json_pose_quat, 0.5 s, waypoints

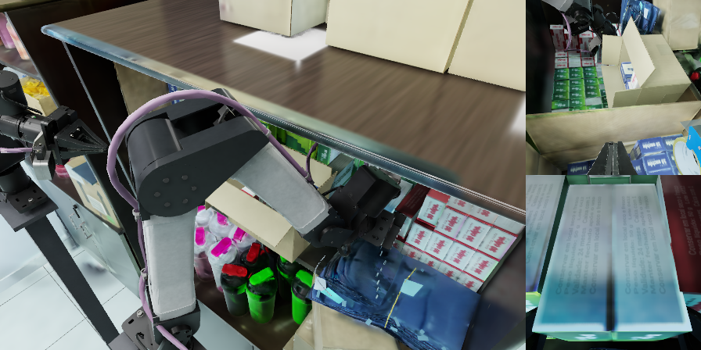R 421 -443 108, 84 2 -54, 1 -100 -1, 81. L 123 8 233, 48 -85 -23, -11 20 -97, 0. Camera -81 -580 611, 58 50 -65, 64 -77 -1
{"right": {"position": [0.421, -0.443, 0.108], "rotation": [0.009, -0.877, -0.001, -0.480], "gripper": 0.081}, "left": {"position": [0.123, 0.008, 0.233], "rotation": [0.160, -0.200, 0.757, -0.601], "gripper": 0.000}}

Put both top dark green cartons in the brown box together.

{"right": {"position": [0.425, -0.444, 0.111], "rotation": [0.004, -0.875, -0.002, -0.485], "gripper": 0.070}, "left": {"rotation": [0.161, -0.199, 0.757, -0.601]}}
